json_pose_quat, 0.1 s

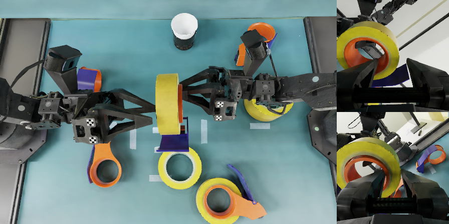R 41 -13 225, 1 100 -1, 78 -2 -63, 26. L -25 53 285, 0 -100 4, -61 3 79, 50. Camera -135 -4 679, 28 4 -96, 1 -100 -4
{"right": {"position": [0.041, -0.013, 0.225], "rotation": [0.632, -0.644, -0.302, -0.307], "gripper": 0.026}, "left": {"position": [-0.025, 0.053, 0.285], "rotation": [0.684, 0.656, -0.223, 0.230], "gripper": 0.050}}

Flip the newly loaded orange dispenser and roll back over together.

{"right": {"position": [0.037, -0.013, 0.231], "rotation": [0.639, -0.635, -0.304, -0.310], "gripper": 0.000}, "left": {"position": [-0.023, 0.032, 0.287], "rotation": [0.688, 0.651, -0.221, 0.232]}}
